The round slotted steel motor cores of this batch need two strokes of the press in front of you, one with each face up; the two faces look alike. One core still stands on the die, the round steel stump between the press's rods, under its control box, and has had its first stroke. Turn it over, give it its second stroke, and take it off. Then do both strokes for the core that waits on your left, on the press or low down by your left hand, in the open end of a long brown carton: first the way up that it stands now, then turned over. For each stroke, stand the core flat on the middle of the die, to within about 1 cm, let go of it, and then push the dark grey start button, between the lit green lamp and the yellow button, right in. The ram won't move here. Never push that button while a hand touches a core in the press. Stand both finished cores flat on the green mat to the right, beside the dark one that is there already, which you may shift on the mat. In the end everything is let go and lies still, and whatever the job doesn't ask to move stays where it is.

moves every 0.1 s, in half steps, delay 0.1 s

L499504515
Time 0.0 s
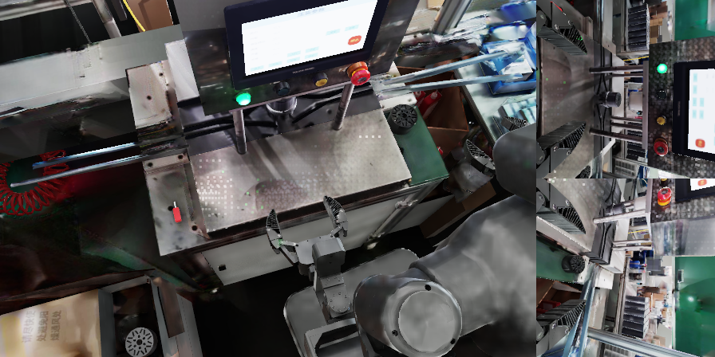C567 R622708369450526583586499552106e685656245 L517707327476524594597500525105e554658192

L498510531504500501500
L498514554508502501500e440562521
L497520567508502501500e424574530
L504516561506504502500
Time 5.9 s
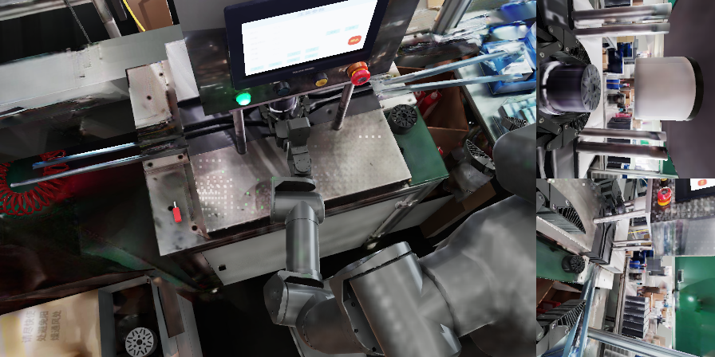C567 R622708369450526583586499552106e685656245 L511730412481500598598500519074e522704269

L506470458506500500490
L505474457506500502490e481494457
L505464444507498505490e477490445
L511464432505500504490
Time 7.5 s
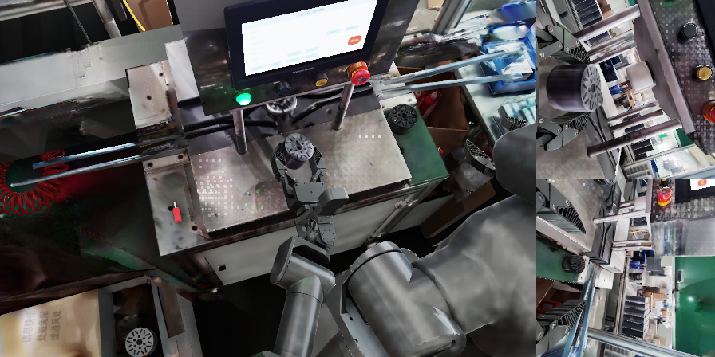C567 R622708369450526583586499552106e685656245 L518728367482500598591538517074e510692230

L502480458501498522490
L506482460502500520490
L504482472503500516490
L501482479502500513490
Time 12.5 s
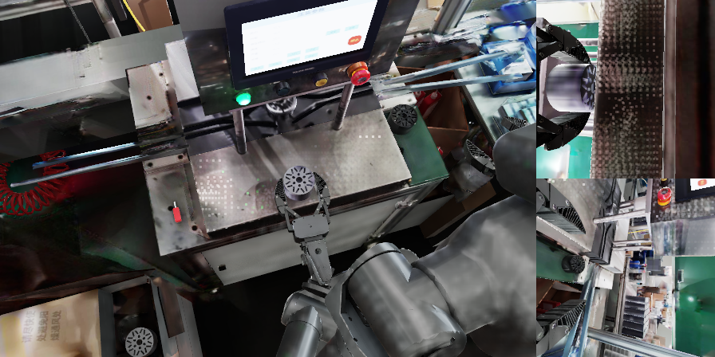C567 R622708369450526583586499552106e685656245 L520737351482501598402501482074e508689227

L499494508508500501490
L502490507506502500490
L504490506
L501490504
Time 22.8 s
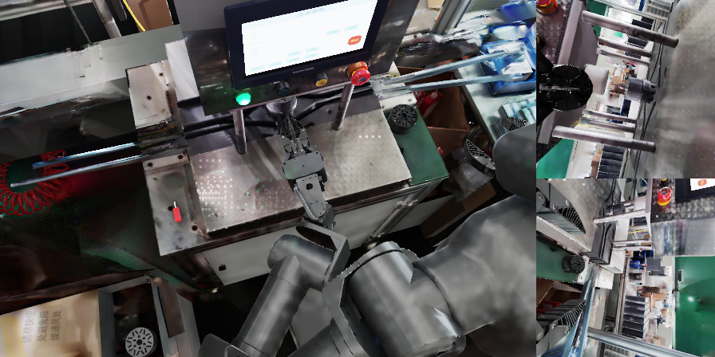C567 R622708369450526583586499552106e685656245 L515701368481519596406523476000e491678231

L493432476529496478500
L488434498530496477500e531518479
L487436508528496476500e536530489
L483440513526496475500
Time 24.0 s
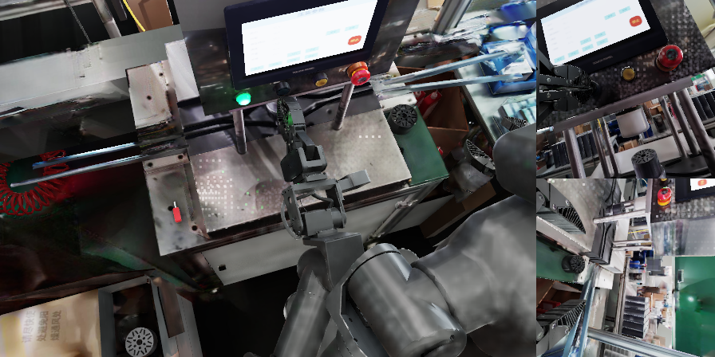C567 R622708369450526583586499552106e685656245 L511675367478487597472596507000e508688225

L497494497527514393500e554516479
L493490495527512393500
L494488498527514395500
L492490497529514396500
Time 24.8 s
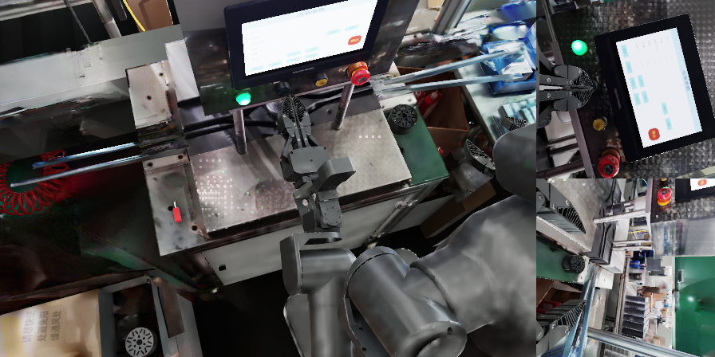C567 R622708369450526583586499552106e685656245 L512675367478486597596517524000e532694221

L491498497505500485500e502500501
L496500499e484496497
hold
L496500499
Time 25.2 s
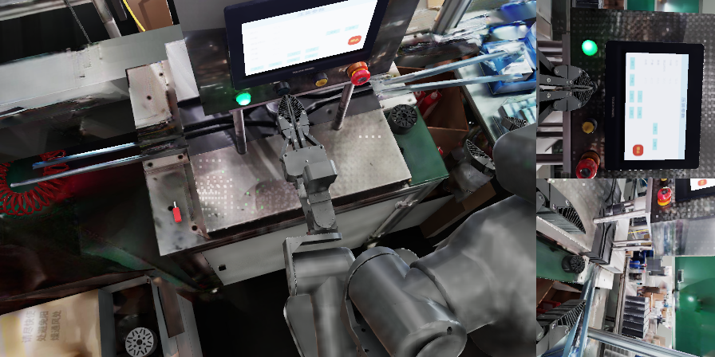C567 R622708369450526583586499552106e685656245 L511675367477485596597500523000e537695222

L496498499
L496498499
L496498499
L496498499
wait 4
L497500508
L495500515
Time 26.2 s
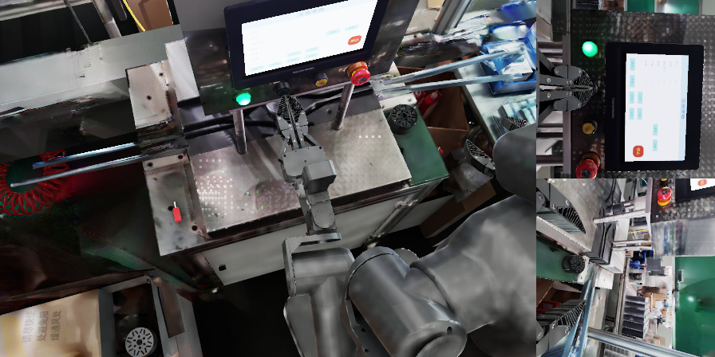C567 R622708369450526583586499552106e685656245 L511675367477485596597500523000e536695222

L496500518e467506516
L497500516498500499500e461502514
L504502514
L502500511
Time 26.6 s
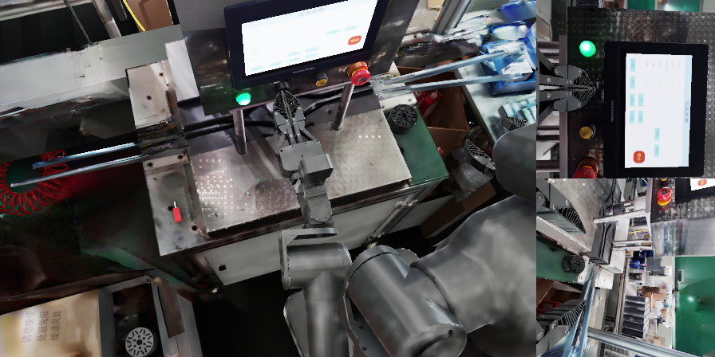C567 R622708369450526583586499552106e685656245 L509675370476486596597500524000e532696224

L503500510
L501500509e482502509
L501500509e480500508
L502500507
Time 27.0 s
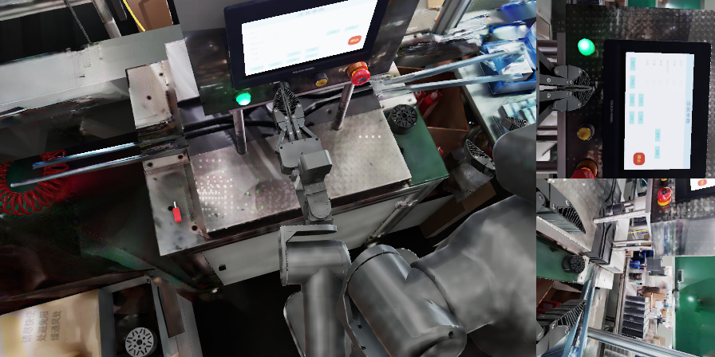C567 R622708369450526583586499552106e685656245 L509674371476486596597500524000e530696225

L502500507
L502500507
L502500507
L502500507
L502500507
L502500507
L502500507
L502500507
L502500507
L502500507
L502500507
L502500507
L505502491
L509504475
L516528461496500501540
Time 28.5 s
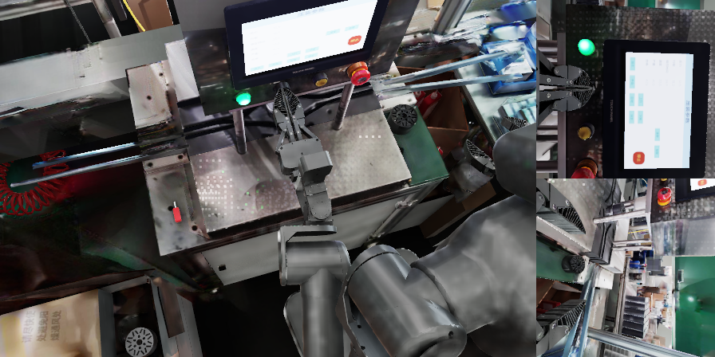C567 R622708369450526583586499552106e685656245 L510674370476486596597500524000e529695224

L518550455492502499540
L515546469492502497540
L510556491488502498540
L509566505486502497540
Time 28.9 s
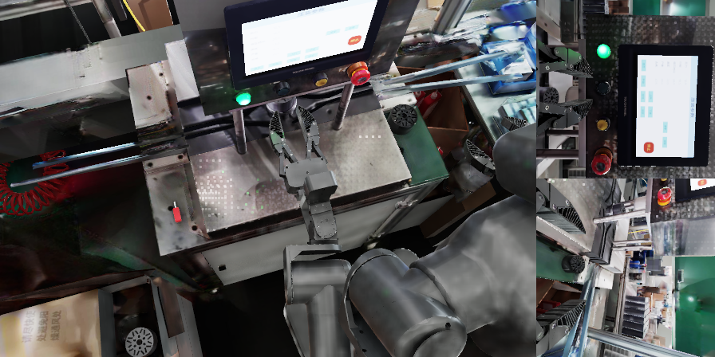C567 R622708369450526583586499552106e685656245 L512682363477490597597500523043e531691216

L514580509484504497540
L511550506490504499540
L509550512492502499530
L510562519490502499518
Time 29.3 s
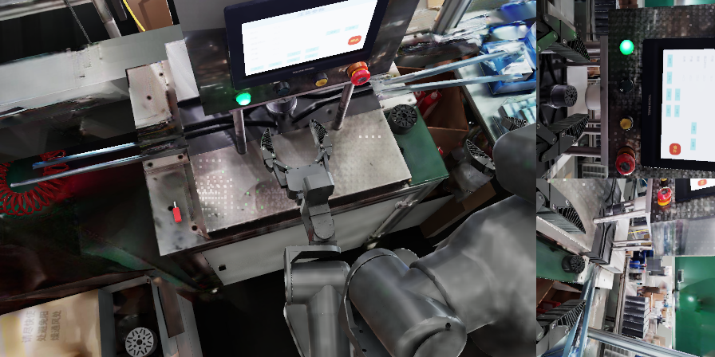C567 R622708369450526583586499552106e685656245 L513693364478498598598500522087e531691216

L512576521486504497507
L509546516491504497500
L506542525494502498500
L506552538494502498500
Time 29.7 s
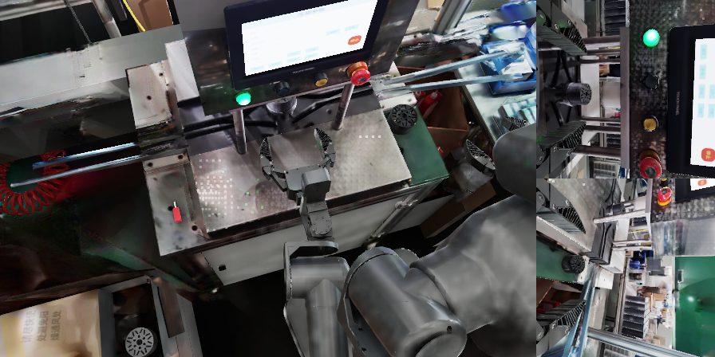C567 R622708369450526583586499552106e685656245 L514705368480505598598500520106e531694220

L506564544492502497500
L504538531494502498500
L504534537496502501500e485516537
L502538549496500501500e482522551
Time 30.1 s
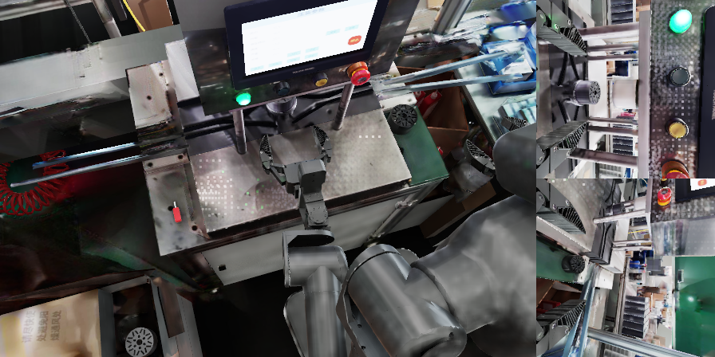C567 R622708369450526583586499552106e685656245 L514715375480510598598500520106e531698228

L501544556
L504530542
L505524534498502499500
L504520531
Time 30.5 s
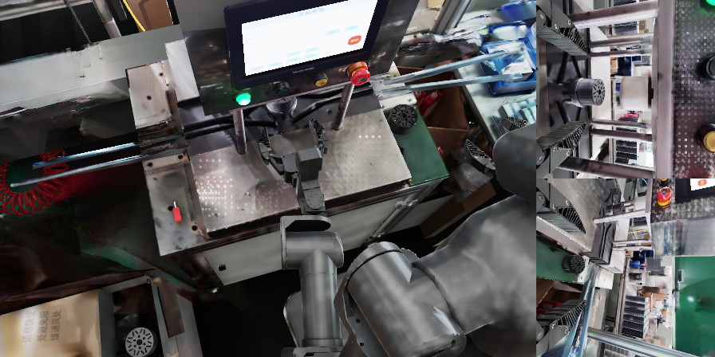C567 R622708369450526583586499552106e685656245 L513721382480511597598501520106e529701236

L503520529e483506530
L504518525498502499500e479504524
L503514520
L505510517
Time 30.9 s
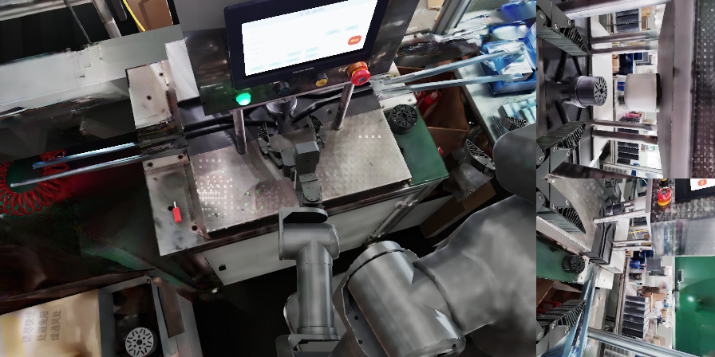C567 R622708369450526583586499552106e685656245 L513725388480512597598500520106e527703242

L505512515
L506510513
L505510515e485500514
L506508513498500499500e482500515
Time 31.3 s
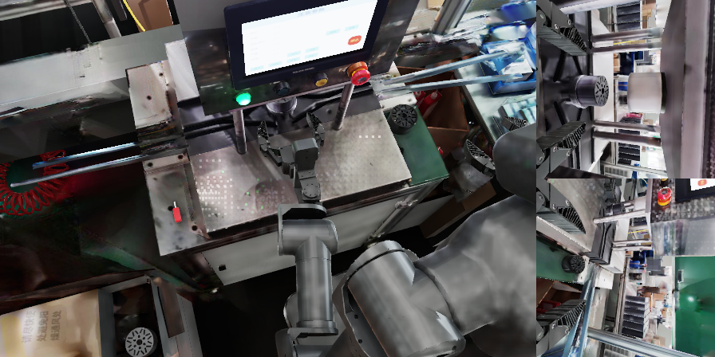C567 R622708369450526583586499552106e685656245 L513727390480513597598500520106e526703244

L506504508
L508502503
L506500502
L506500502
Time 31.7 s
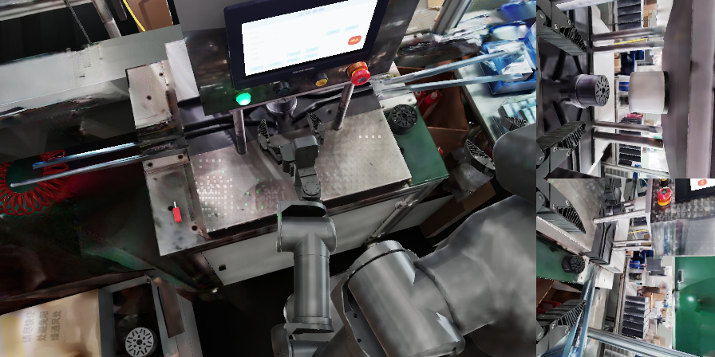C567 R622708369450526583586499552106e685656245 L513728392480514597598500520106e524703246

L506500502
L506500502
L506500502
hold
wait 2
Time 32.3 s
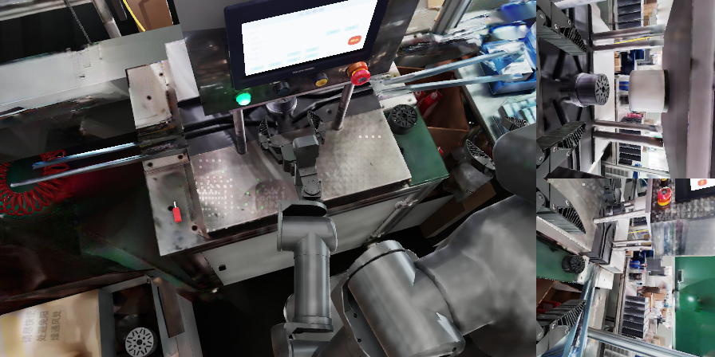C567 R622708369450526583586499552106e685656245 L513728392480514597598500520106e524703246

hold
L497504516
L495506532
L491510554
L489514566
L489510555
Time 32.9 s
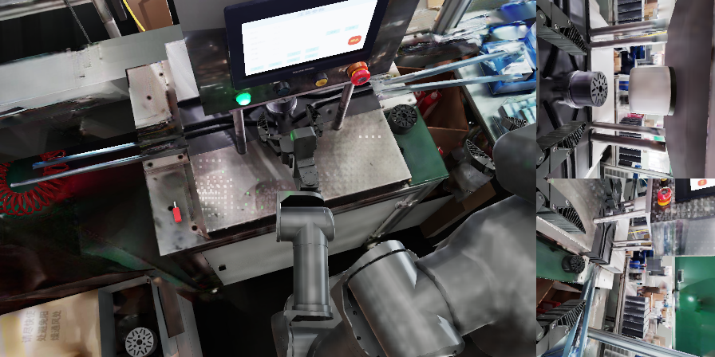C567 R622708369450526583586499552106e685656245 L512730399480514597598500520106e524704253

L491508550e481498553
L492512552e480496557
L492508540502502501483
L496502522502500501483
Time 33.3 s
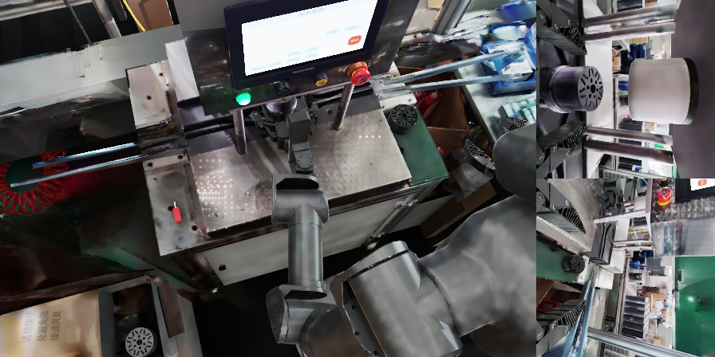C567 R622708369450526583586499552106e685656245 L511731409480514597598500520106e523704263

L499504508500500500460
L501500503500500500465e490498503
L500502500500500500476e489496500
L500502500500500500487
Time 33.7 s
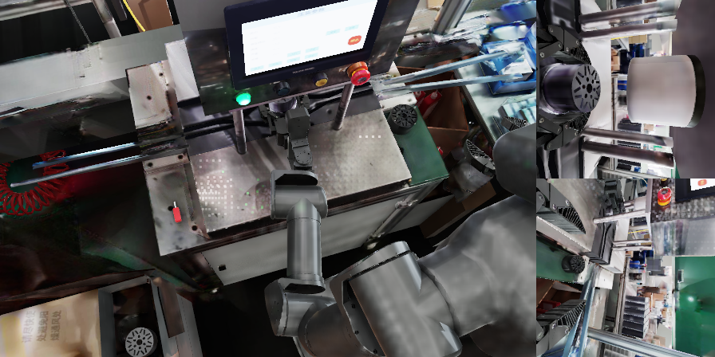C567 R622708369450526583586499552106e685656245 L510732411480513597598500520074e522704266

L500502500500500500487
L500502500500500500487
L499476504502500501490
L497450508506500502490
L503450480508500501490
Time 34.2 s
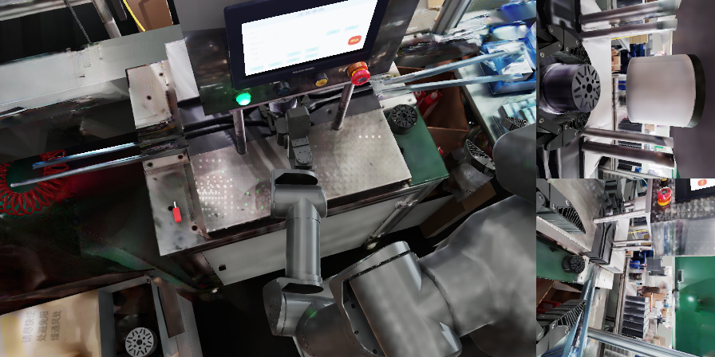C567 R622708369450526583586499552106e685656245 L510731411480514597598500520074e521704265

L508454452508500501490
L513472434
L513474433506502500490
L517470434506502500490
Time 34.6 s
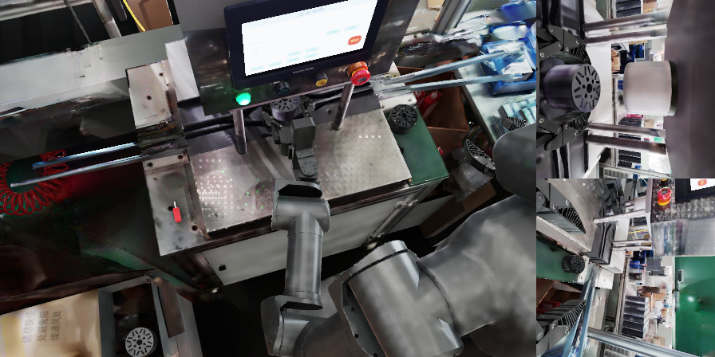C567 R622708369450526583586499552106e685656245 L513728401481514597598500519074e519703256

L526474439506504500490
L540478446506506500490
L546480448506508500490
L557484459506512500490
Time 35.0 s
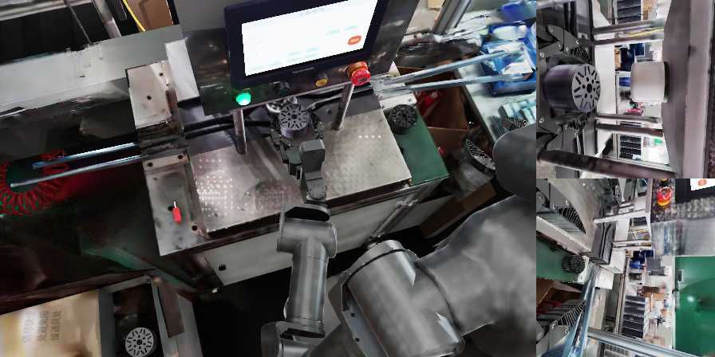C567 R622708369450526583586499552106e685656245 L519728388484514598599500516074e519701244

L564488468506514500490
L569490473506514500490
L543484486506508500490
L541484485506508500490
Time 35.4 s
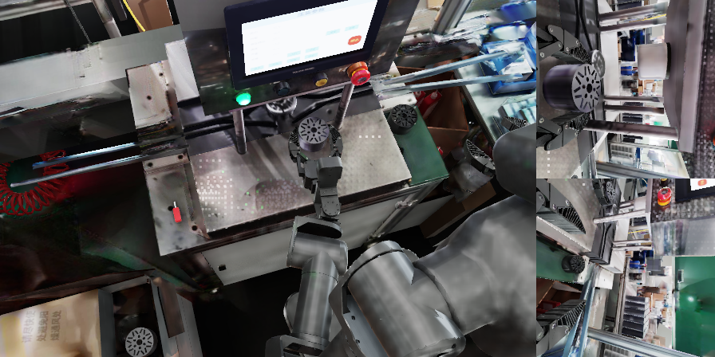C567 R622708369450526583586499552106e685656245 L531731381492514599600500508074e519699238

L553484481508512501490
L571492474506516500490
L543490486504510499490
L538498490504506499490
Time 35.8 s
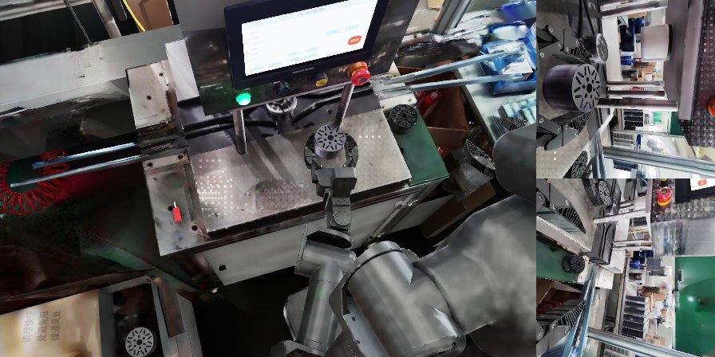C567 R622708369450526583586499552106e685656245 L542732377500513599600501500074e520699235

L544500488506504500490
L554508485505506498490
L532498492505504498490
L522494499506502500490
